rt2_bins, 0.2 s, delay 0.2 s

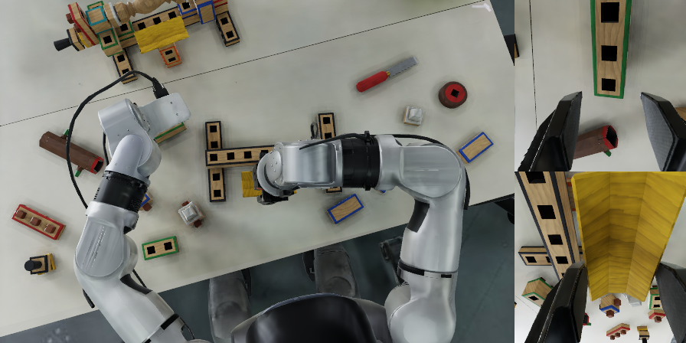R 245 3 109, 3 24 -97, -99 14 0, 43. L 383 183 84, 19 5 -98, -95 -25 -20, 44. Camera 146 32 834, 16 -4 -99, -22 -98 0

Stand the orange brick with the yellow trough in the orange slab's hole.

0 128 128 124 128 128 128 255 128 128 128 128 128 128 121
